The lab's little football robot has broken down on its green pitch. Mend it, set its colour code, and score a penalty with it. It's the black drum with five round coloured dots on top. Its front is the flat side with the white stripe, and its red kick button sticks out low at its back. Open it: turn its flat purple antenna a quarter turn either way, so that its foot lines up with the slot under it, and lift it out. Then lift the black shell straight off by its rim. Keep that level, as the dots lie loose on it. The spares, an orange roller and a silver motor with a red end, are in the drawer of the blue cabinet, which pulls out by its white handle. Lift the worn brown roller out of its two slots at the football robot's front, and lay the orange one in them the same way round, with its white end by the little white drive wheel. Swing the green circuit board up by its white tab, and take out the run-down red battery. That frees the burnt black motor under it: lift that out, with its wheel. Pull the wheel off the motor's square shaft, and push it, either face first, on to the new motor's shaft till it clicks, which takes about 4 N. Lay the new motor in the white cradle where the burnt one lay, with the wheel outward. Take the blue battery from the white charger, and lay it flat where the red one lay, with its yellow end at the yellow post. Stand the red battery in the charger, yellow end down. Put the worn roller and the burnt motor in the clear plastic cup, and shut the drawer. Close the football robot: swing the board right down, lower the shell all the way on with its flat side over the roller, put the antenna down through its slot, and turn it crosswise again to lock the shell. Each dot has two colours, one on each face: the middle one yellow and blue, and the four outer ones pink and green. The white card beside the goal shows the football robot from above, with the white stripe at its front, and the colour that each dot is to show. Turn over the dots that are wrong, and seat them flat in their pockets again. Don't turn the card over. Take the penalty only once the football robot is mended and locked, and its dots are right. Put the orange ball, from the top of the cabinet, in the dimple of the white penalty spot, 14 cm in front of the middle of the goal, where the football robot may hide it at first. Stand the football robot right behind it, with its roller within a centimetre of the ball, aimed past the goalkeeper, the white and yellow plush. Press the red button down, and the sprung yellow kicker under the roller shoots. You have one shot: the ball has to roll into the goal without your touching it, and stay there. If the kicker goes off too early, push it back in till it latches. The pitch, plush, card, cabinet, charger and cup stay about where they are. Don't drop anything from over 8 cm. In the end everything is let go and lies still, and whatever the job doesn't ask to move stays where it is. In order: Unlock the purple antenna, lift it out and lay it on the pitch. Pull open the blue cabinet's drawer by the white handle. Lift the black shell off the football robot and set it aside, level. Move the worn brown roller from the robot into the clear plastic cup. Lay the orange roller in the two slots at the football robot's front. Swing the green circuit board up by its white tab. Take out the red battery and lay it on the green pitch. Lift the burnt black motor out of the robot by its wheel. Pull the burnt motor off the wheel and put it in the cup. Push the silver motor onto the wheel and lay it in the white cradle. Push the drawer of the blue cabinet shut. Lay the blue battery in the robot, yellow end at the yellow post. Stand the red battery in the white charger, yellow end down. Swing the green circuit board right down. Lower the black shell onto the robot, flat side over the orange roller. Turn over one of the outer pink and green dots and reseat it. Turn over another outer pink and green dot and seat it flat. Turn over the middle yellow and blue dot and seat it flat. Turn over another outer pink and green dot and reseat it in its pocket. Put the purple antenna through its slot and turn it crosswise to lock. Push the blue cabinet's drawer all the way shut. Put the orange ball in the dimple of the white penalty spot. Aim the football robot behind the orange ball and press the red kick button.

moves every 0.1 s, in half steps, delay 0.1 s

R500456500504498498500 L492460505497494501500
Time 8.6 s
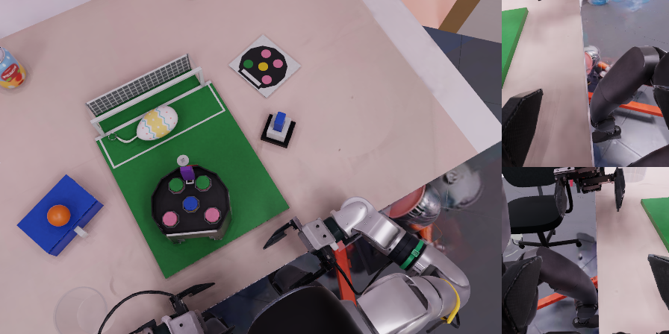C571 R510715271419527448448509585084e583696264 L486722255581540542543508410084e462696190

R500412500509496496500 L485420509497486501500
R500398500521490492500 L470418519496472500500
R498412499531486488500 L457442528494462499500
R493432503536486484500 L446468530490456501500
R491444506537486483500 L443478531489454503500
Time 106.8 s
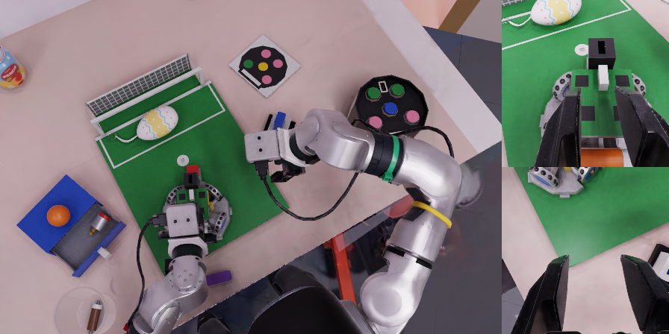C571 R508696315462592495492502600041e563651297 L469705300493552585599497510025e451695226

L504498500
hold
hold
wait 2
L504506509
L504512517500502500500
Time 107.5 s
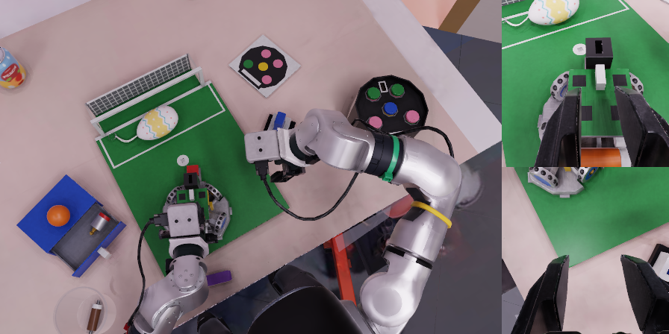C571 R508696315462592495492502600041e563651297 L470705301494552585600497509025e451695227

L501516522
L496512514
L497508512
L497508512
L496508514
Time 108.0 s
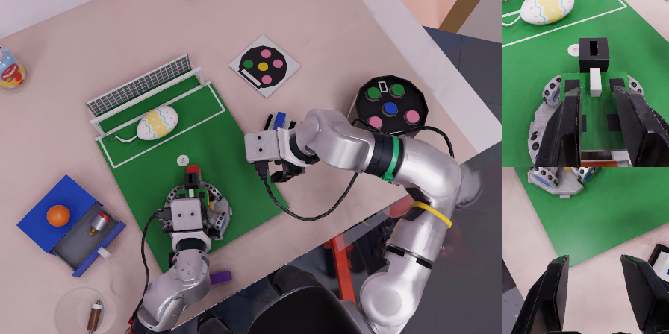C571 R508696315462592495492502600041e563651297 L471707304494552585600497508025e453696229

L496508514
L495508516
L496506514
L495502509
L498500503
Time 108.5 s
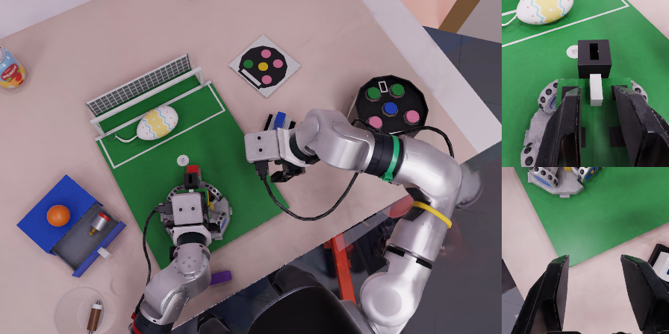C571 R508696315462592495492502600041e563651297 L471709306494553585600497509025e453696230

L499498502
hold
L496498502501500503495
L497498501501500503495
L497500501500500500495
L498502499500500500495
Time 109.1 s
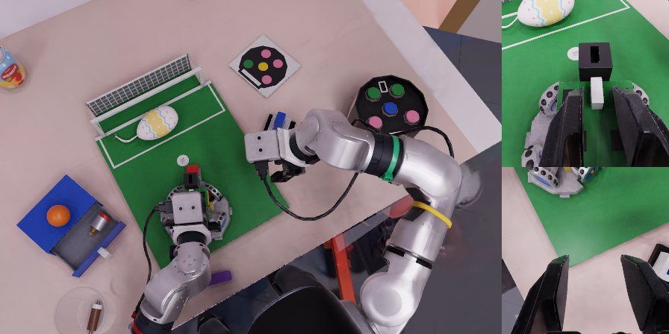C571 R508696315462592495492502600041e563651297 L471709307494552585600498509022e454696230

L498500499500500500495
L497500501500500500495
L498502499500500500495
L498502499500500500495
L498500499500500500495
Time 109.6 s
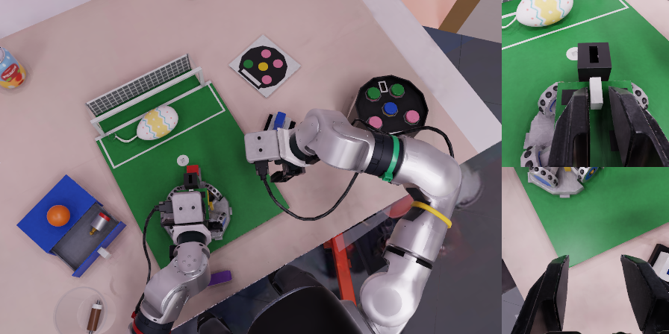C571 R508696315462592495492502600041e563651297 L471709307494552585600498508015e453696230

L500500500500500500495
L500500500500500500495
L500500500500500500495
L500500500500500500495
L502500501500500500495
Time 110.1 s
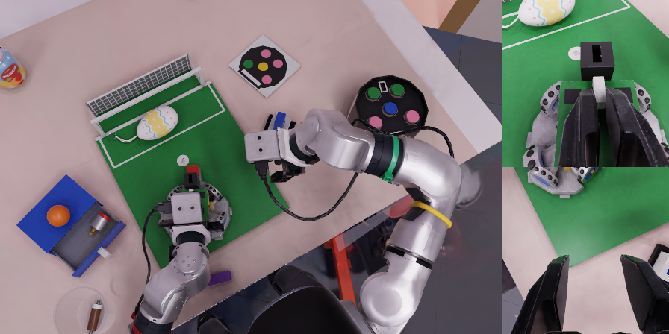C571 R508696315462592495492502600041e563651297 L470709306494552585600498508008e453696230

L502500501500500500495
L502500501500500500495
L502500501500500500508
hold
hold
hold
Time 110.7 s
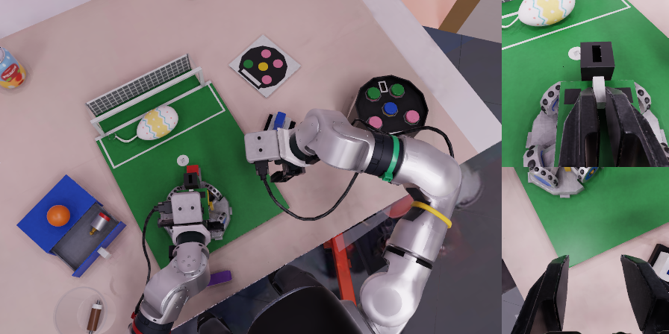C571 R508696315462592495492502600041e563651297 L470709307494552585600498509008e453696229

L501484494512500500500
L502470489522500502500
L504458482533502504500
L503450480537502504500
L501450475539500505500
L502456471539500505500
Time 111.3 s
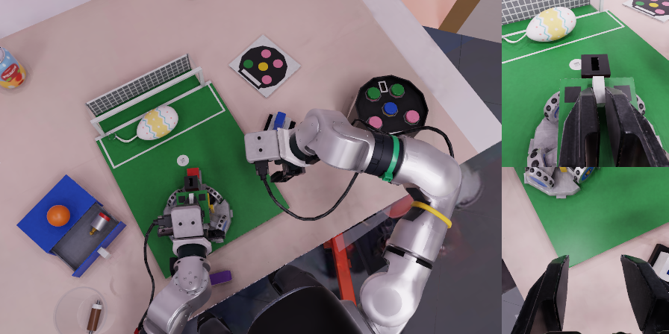C571 R508696315462592495492502600041e563651297 L471705303493538592600497508008e454698222

L503462464539500505500
L504468463539500505500
L506476464536500506500
L507482466532502506500
L506486471526502507500
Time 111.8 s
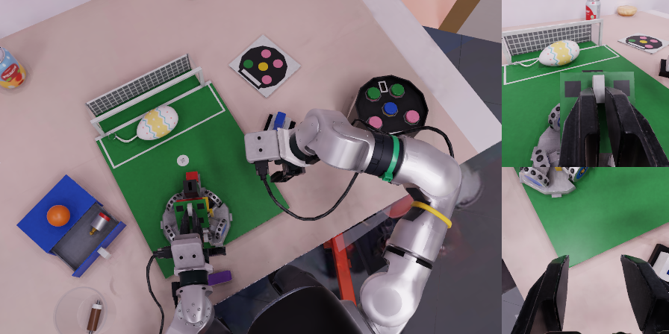C571 R508696315462592495492502600041e563651297 L471700296492514599600497509008e457701209

L504488482518502504500
L504492486514502504500
L505496484513502501500
L504498482515502502500
L505498480515502502500
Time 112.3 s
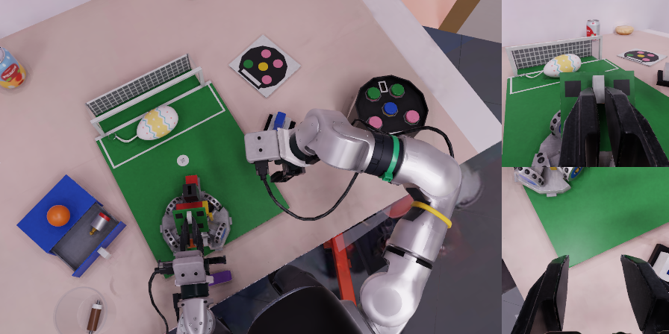C571 R508696315462592495492502600041e563651297 L471699292492501600600499508008e460702202

L507500481513502501500
L507502485509500501500
L505502491
L506504494
L506504494
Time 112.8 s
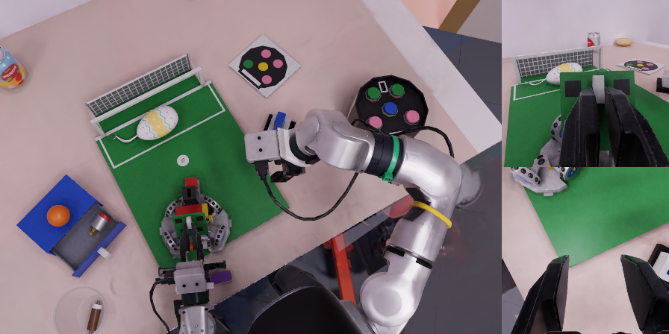C571 R508696315462592495492502600041e563651297 L471699290491494599600500509008e462702200

L506504494
L506504494
L505504496
L504504498
L504502498
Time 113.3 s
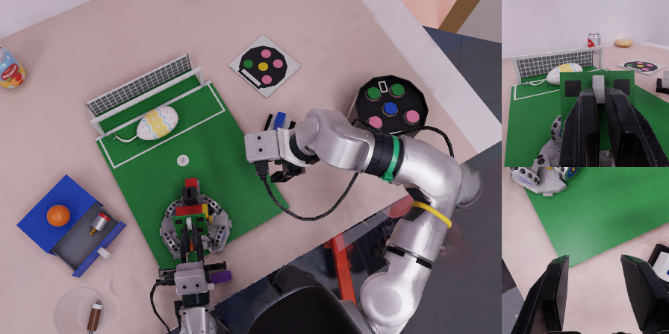C571 R508696315462592495492502600041e563651297 L471699289491493599600499509008e462702199

L504502498
L503502499
hold
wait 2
R475510487
R451520472500498504500
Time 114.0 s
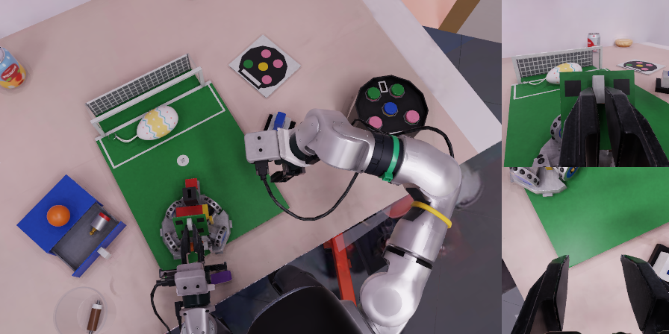C571 R507696315462592495492502600041e563651298 L471699289491493599600499509008e462702199

R434526459499498506500
R456514473
R454514472500500504500
R447518472501500506500
R437524461499498506500
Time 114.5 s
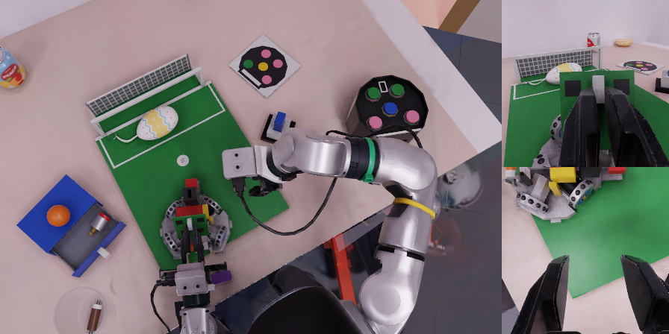C571 R496701308460591495491501600041e556655301 L471699289491493599600499509008e462702199

R455514477499502506500
R463510480
R466508483500502504500
R466510479
R473508486
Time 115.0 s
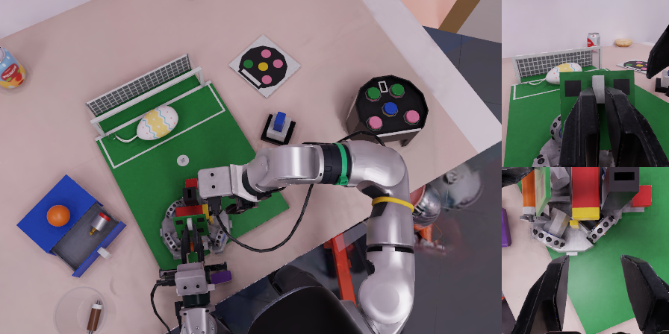C571 R486705302457590494490502599041e547660302 L471699289491493599600499509008e462702199

R478506486500498504500
R481504488e489496498
R482502491e491494499
R484504488
R485506491
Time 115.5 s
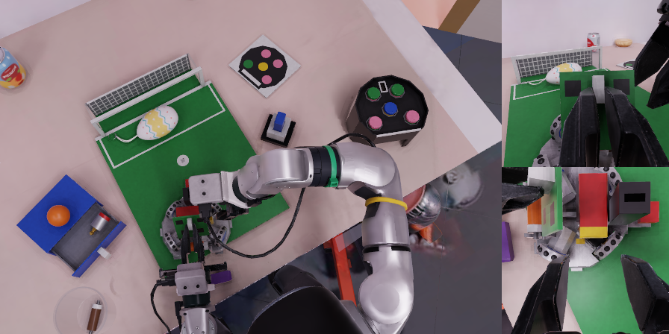C571 R482707300455589494490502599041e544661302 L472699289491493599600499509008e462702199

R483504490
R488502493
R493500496
hold
hold
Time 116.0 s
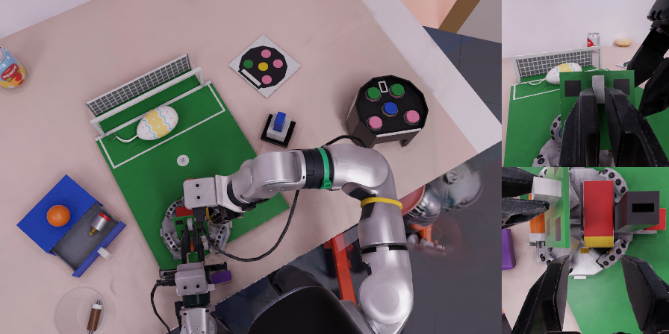C571 R480708299455589493490502599041e542662302 L472699289491493599600499509008e462702199

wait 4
R492508502501500503500
R486518503
R482524506
R488522509
R490514505
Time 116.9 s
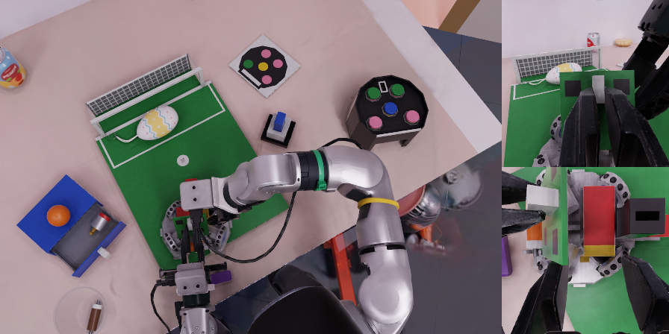C571 R478710299455589494489502599041e541663302 L472699289491493599600499509008e462702199

R489510503
R488512500
R489514498
R489516498
R491514499
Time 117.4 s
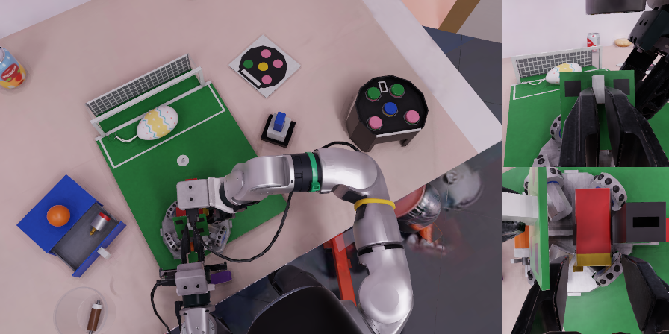C571 R476713300454589495491501600041e539664302 L472699289491493599600499509008e462702199

R494508499
R497504498
R498502496
R498502496
R499502497499500502460
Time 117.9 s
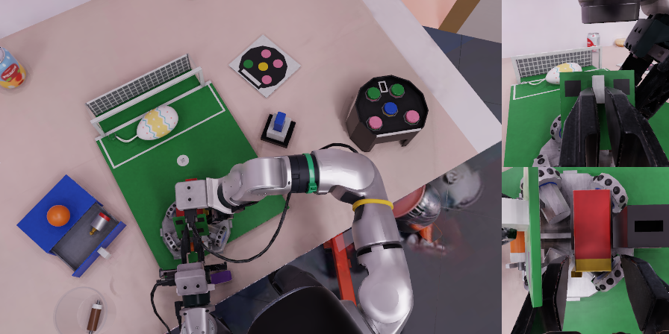C571 R475714300454589495491501600041e538665301 L472699289491493599600499509008e462702199

R499502497499500502460
R501502498500500500473
R500500500500500500473
R500500500500500500473
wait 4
L501500491504500500509
L502500485509500501500
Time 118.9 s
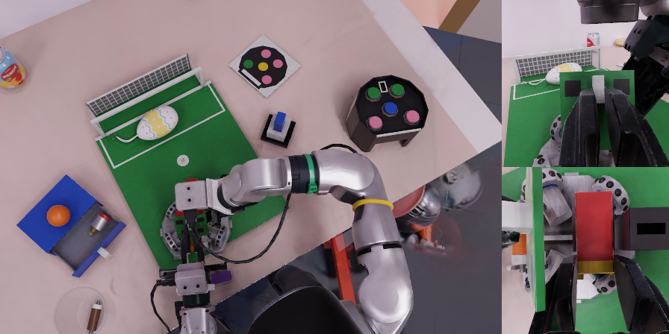C571 R475714299454588494490501600028e538666301 L472699289491493599600499509008e462702199

L502498478512500500500
L502496478513500501500
L501494487511500502500
L500494488511500502500
L501496487511500502500
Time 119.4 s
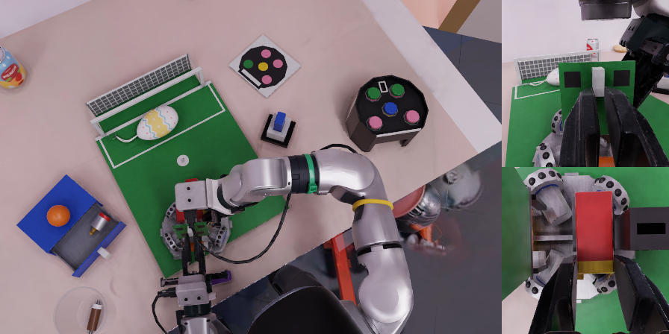C571 R475714299454588494490501600028e538666301 L472700285492488599600499508008e464701196

L502496485511500502500
L501496487511500502500
L501496487512500500500
L501496487512498500500
L501494491509498501500
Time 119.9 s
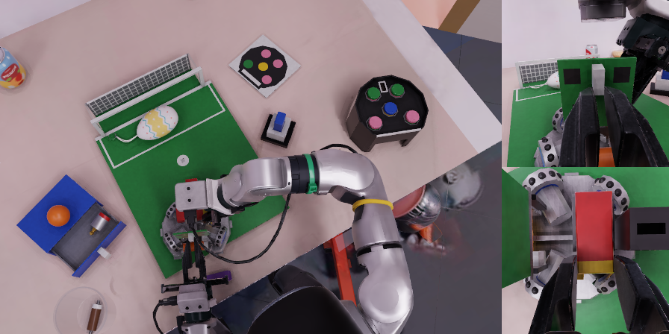C571 R475714299454588494490501600027e538666301 L472701283492483598600499508008e466702194

L500494496
L499492497
L499492497
L499492497
L499492497
